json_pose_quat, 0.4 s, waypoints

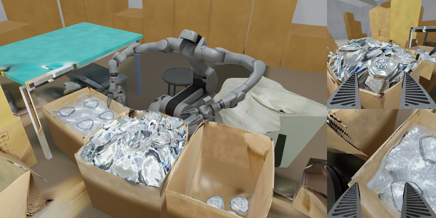R 521 -320 450, 28 30 -91, 69 -72 -3, 119. L 426 309 583, 83 -49 -28, -52 -85 -3, 119. Camera 1476 1079 1552, -61 -56 -56, -68 73 0
{"right": {"position": [0.521, -0.320, 0.450], "rotation": [0.092, -0.908, -0.361, -0.191], "gripper": 0.119}, "left": {"position": [0.426, 0.309, 0.583], "rotation": [0.150, 0.767, -0.224, 0.582], "gripper": 0.119}}

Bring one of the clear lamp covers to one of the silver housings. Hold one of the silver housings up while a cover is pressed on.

{"right": {"position": [0.577, -0.350, 0.445], "rotation": [0.079, -0.873, -0.456, -0.155]}, "left": {"position": [0.430, 0.310, 0.583], "rotation": [0.180, 0.755, -0.241, 0.582]}}
